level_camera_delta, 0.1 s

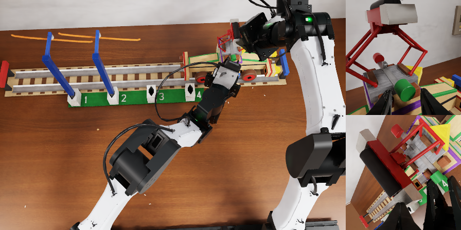R 182 648 478, -42 79 46, 52 62 -59, 0. L 174 738 466, 41 -5 91, 91 1 -41, 29. Camera 899, 0 93 37, 100 0 0

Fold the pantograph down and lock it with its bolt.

R500500500500500500500 L496500491500500500499
